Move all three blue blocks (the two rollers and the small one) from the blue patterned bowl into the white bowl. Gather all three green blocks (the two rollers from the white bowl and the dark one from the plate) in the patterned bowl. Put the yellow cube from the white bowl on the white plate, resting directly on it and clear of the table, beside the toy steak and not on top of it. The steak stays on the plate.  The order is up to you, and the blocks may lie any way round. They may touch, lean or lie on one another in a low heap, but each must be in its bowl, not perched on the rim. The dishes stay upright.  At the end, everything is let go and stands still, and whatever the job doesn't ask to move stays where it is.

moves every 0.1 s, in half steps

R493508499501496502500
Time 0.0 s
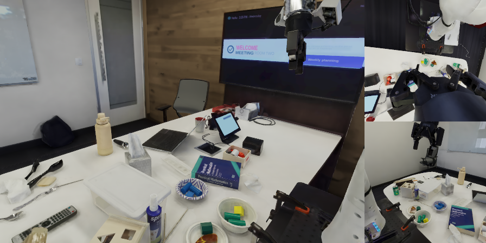C519 R588512411501596471434479428087e632448321

R487516498503492501500
R469540497506480503500
R452558497510470506500
R434584493513458507500
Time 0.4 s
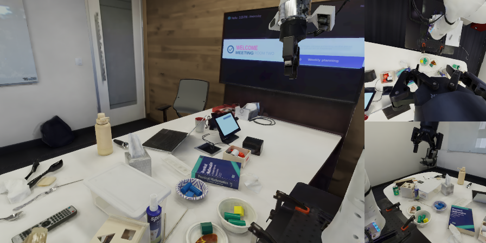C519 R585516411502596472439479423087e632447321

R425600489514450508500
R419616485516442509500
R416626485519440510500
R417632486519438510500
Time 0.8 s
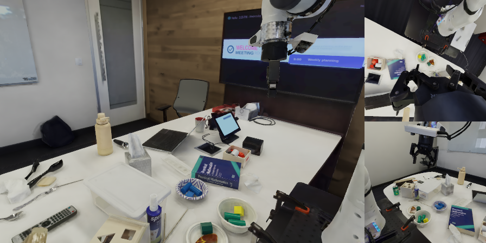C519 R570535409504598480465482408087e633447324

R415636487519436510500
R416636489518436508500
R416638492518436508500
R419638494517440506500
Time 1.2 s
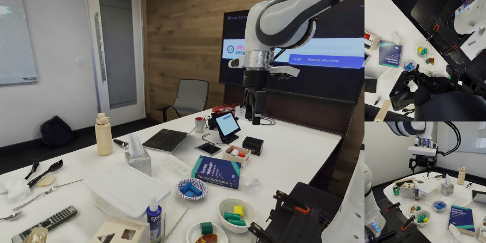C519 R558553406503599489492489401087e631446329

R423638497517442506500
R433634498515450506500
R441632501514456504500
R457622505510466501500
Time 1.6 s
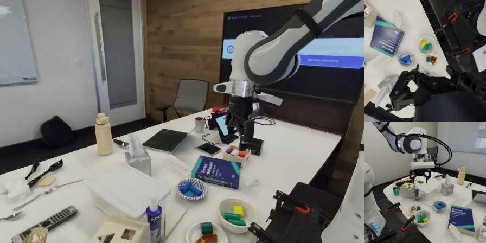C519 R546575404500600497520497402087e618443340

R470614508507472501500
R483596511504482500500
R491580512503490501500
R492556511
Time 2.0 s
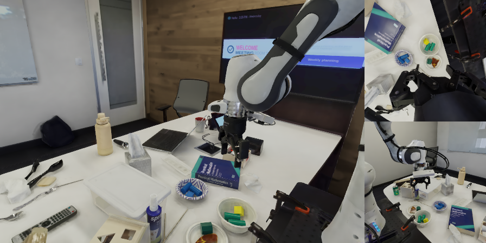C519 R543589404501600500529500404087e605442348

R493536508
R493518508
R492508507
R492502507
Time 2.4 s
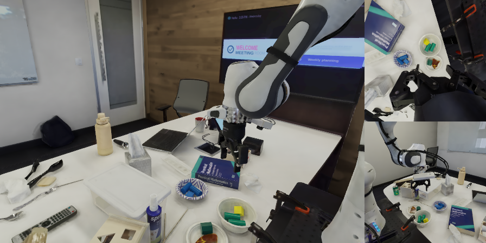C519 R544592404502600500529499404087e601443350

R492500507
R492500507
R492500507
R494500506
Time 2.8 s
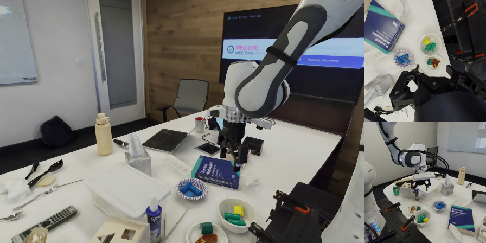C519 R543592405501600500529500404087e601443350

R496500505
R497502504
hold
hold
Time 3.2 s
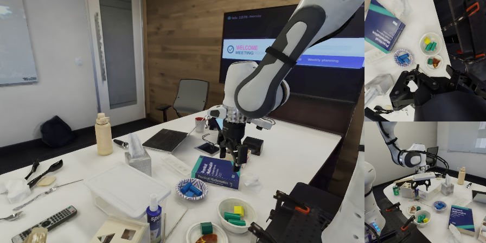C519 R543592405500600500529500404087e600443351

hold
hold
hold
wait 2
R502498499499506498460
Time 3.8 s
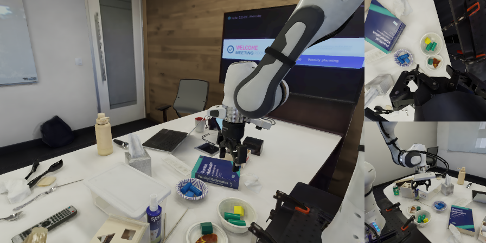C519 R542592405500600500529500404086e600443351

R503498501499512498460
R508498502502528495462
R512500505503544494472
R520500507506562490481
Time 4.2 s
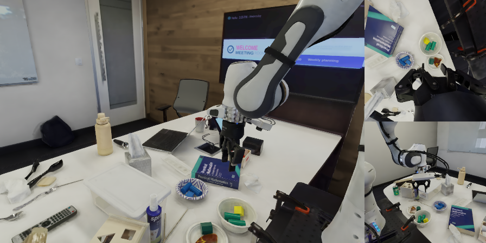C519 R542592405500600500520500402057e600443351

R525498512508574486490
R528498514512588484500
R531498515514596483500
R534498516518604483500
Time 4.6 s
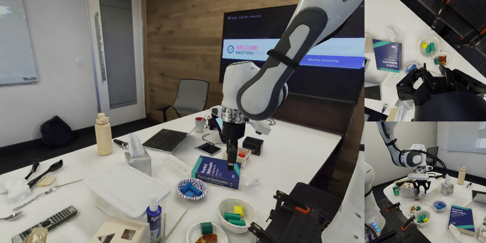C519 R545593407506600504473505404047e599443351

R536496516520606482500
R536496516523608483500
R537496518525608484500
R537496521529608486500
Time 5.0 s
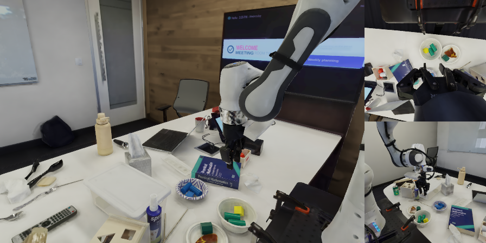C519 R549593409514599507428515433047e599443351

R537496521532608487500
R538496523533606489500
R539496522534604488500
R537494521535596490500
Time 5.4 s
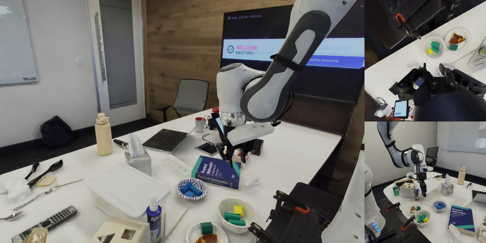C519 R552593411522597511405524482047e597443351

R537494521535590490500
R534494520534578491500
R531494519532570492500
R528498517526556493500
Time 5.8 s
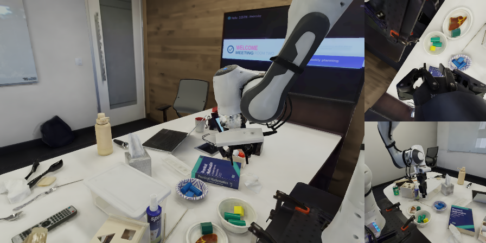C519 R555593412528595513405525519047e596443352

R525502516523544492500
R522518515518530492500
R521534513514520492500
R517558511510512492500
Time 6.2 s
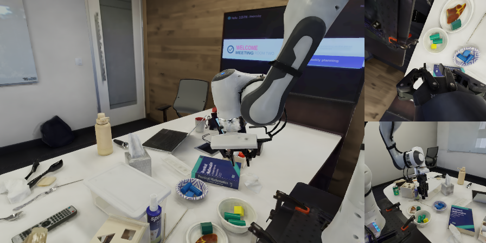C519 R557596413532594515411524538047e593444355

R511576512509508495500
R509592511507504496500
R506602510505502497500
R506606510
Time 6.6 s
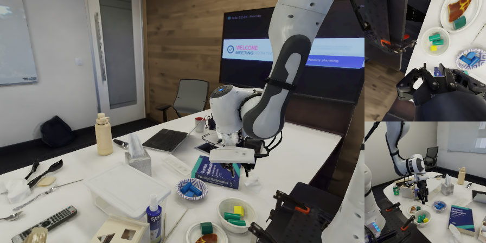C519 R557606413533593516412525540047e585448361

R505608513
R505606513
R502602512
R501596511
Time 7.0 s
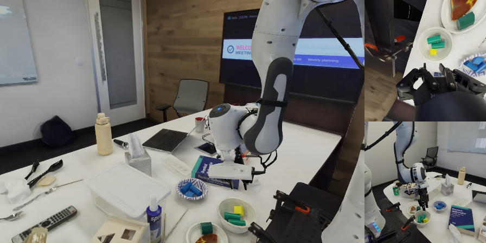C519 R558622413533593515412525540047e571458372

R499590507
R499578507
R498570505
R498556505
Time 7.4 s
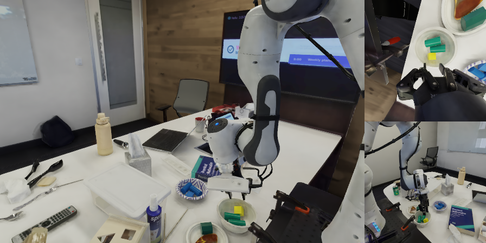C519 R558634413534593515412526540047e562467377

R498544505
R498530505
R500520504
R499510503
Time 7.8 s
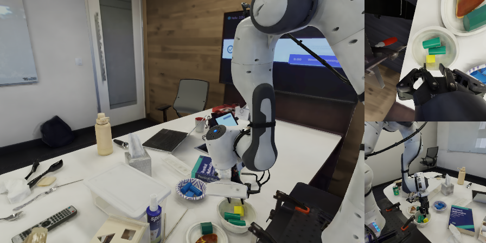C519 R558639414535592516412526540047e558471378

hold
hold
hold
hold
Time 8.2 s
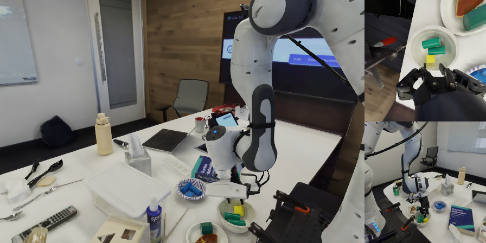C519 R558639414534592516412526540047e557472379

hold
hold
hold
hold
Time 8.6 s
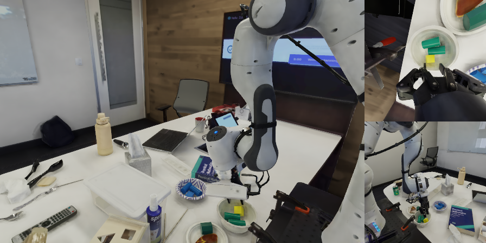C519 R558639414534592517412525541047e557472379

hold
R503504498499500498500
R508510498498500497500
R510522497497498495500
R514532497496498493500
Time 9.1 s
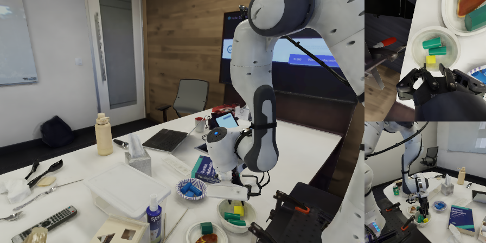C519 R559640414535592517412526541047e557473379

R512540498497498495500
R509544500
R507544501
R506542503
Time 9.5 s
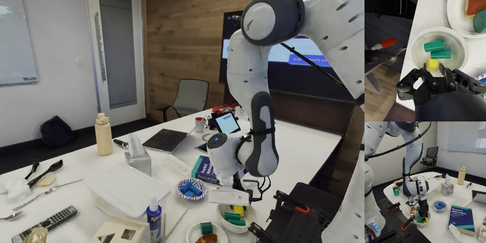C519 R561645413536592515413528540047e554477381

R502534503
R500526504
R497516504
R496510505
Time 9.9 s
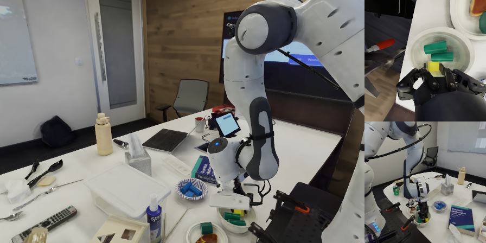C519 R562648412537592515413528540047e551481381

R496506505502500499460
R496504505502500499460
R496504505502500499460
R496504505502500499464
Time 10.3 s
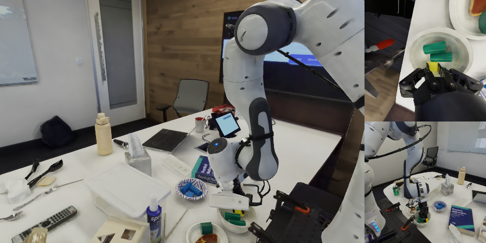C519 R562649413536592516413528540031e551481381

R497504504502500499469
R497504504500500500469
R501488497499500498469
R504472491496500497490
R501442493
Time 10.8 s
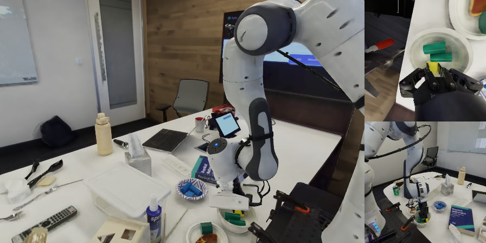C519 R561648413537592516413528540031e551480380

R496414493
R495392491496496497490
R495378487495494496490
R495394478494482494490
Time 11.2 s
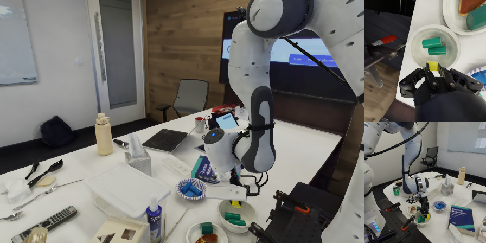C519 R558638415536591518412528538031e556472378

R492414470496470493490
R488442461496454489490
R481460458497440486490
R472472458499424482490
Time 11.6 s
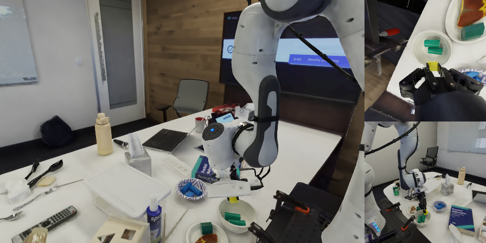C519 R553632411534590526406530517031e559466372

R465476462498414480490
R462478464499406478490
R457478467498400476490
R455480468495398475490
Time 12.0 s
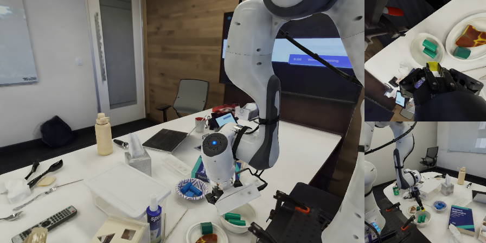C519 R544631405525588540412538472031e555466365

R451482470494396473490
R449482473492396473490
R444482474492394473490
R439484472489394472490
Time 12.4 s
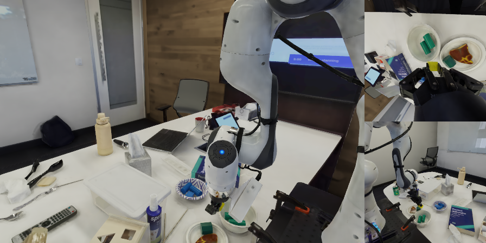C519 R536631400514588546444545431031e553466361

R434484468486394471490
R432486464482398471490
R434486463478400473490
R438486466478406473490
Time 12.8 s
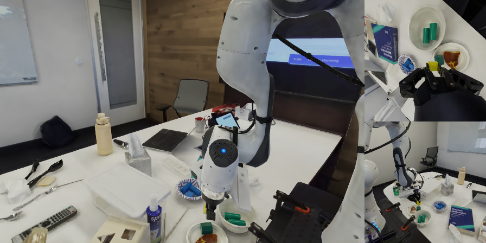C519 R527631395503590543492543410031e552466359

R443488467478410476490
R450490471478420478490
R455492477479428479490
R465496483482442480490
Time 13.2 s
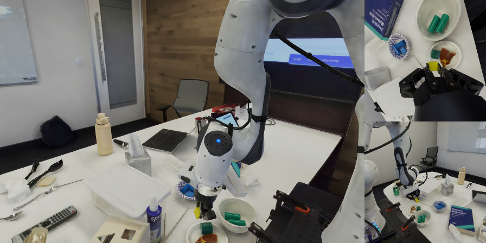C519 R519630391498594533532532411031e552466359

R471498484484454484490
R479510487489466488490
R485522490491476491490
R492534493493484495490
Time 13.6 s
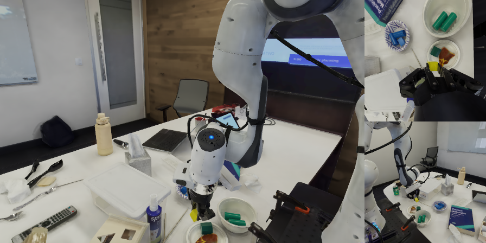C519 R516631389499596529549526416031e550468360

R493542495494490497490
R494542497496494497490
R492540498
R491530496
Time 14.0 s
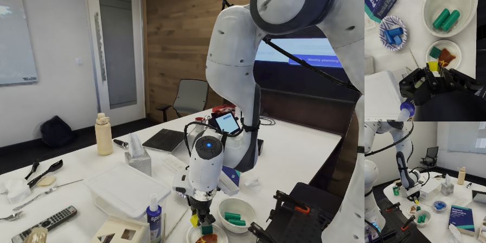C519 R517637390501596528552524418031e546473361

R488520495
R487510493
R488502495
R490498494
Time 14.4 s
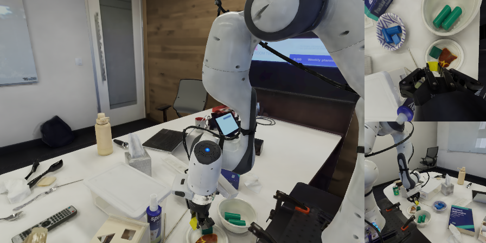C519 R516640390501596528552524418031e544476361

R492494493
R492494493
R494494494
R496494497
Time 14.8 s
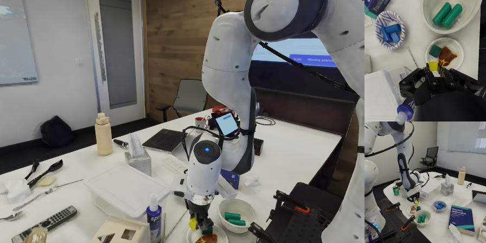C519 R515640389500596527552523418031e545476362

R498494501
R500494500
R500494500
R500494500
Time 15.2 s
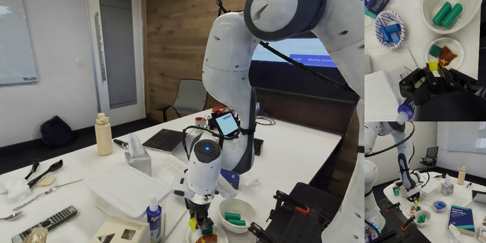C519 R515640389499596527552523417031e545476363

R500494500
R502496499
R503498498
R503500498
R506500499
R506500499
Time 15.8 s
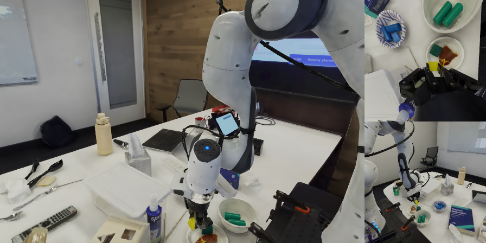C519 R515639389499596527552523418031e545475363

R504500500
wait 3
R501502502
R501506502
R501506502
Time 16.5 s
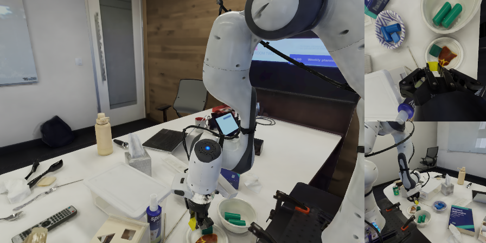C519 R515640389499596527552523418031e545475363

R501506502
R501506502
R499506503
R499506503
R499506503
R499506503
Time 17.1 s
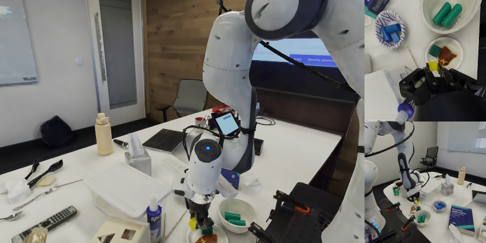C519 R515640389499596527552523418031e545475363

R499506503
R498506501
R498506501
R498506501
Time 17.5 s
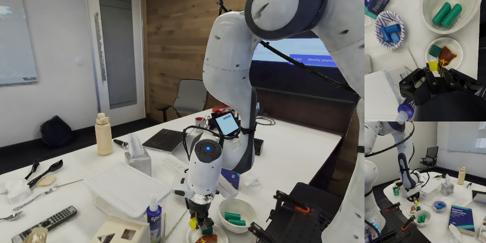C519 R516640389499596527551523417031e545475363

R498506501
R497504502
R497502502
R497502502
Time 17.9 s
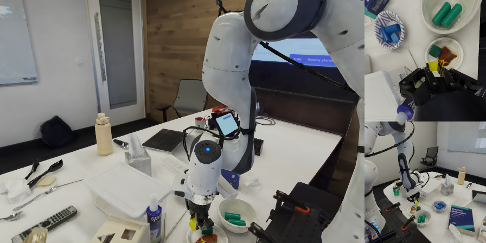C519 R516640389500596527552523418031e545476363

hold
hold
hold
hold
R503500501
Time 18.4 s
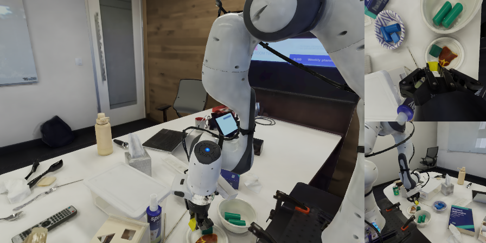C519 R515640389499596527552523418031e545476363

R505500502
R507508501
R507516501
R505526502
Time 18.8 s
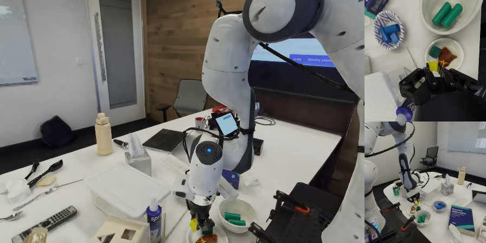C519 R516641389499596527552523418031e544477364

R503532501
R500536500
R498538501
R498536501
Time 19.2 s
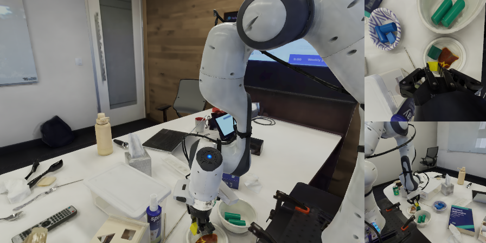C519 R517646389499596527552523418030e543480366

R498532501
R498524501
R498518501
R498510501500500500514
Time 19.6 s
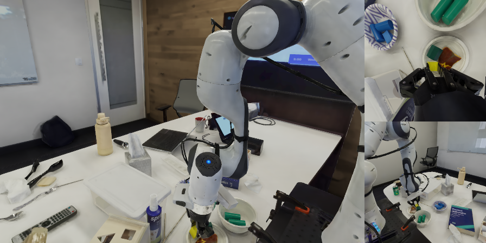C519 R517650389499596527551523417030e542484368

R498506501500500500506
R500502500500500500506
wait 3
R511486491
R521470484498500497500
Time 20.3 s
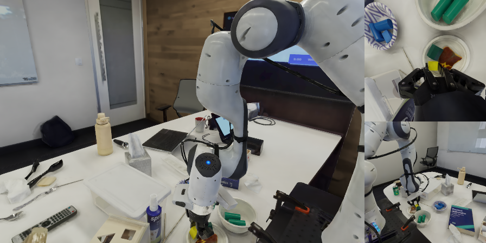C519 R516650389499596527551523417036e541484368

R524444489498506497537
R523418496497510499537
R514408533497528504535
R507406567497546506526
